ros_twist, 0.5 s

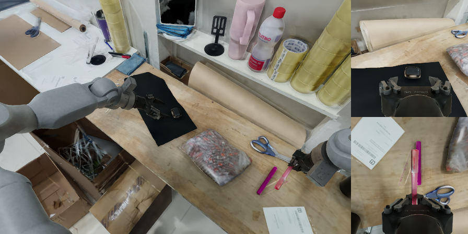R 483 -306 83, 24 4 -97, 46 87 16, 13. L 618 211 54, 41 -65 -64, -81 -58 7, 80. Camera 98 15 805, 54 16 -82, 28 -96 0

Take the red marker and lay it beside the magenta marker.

right_twist: {linear: {x: -0.002, y: -0.033, z: -0.078}, angular: {x: -0.09, y: -0.08, z: 0.03}}
right_gripper: {position: 0.000}
left_twist: {linear: {x: 0.000, y: 0.000, z: 0.000}, angular: {x: 0.00, y: 0.00, z: 0.00}}
left_gripper: {position: 0.082}
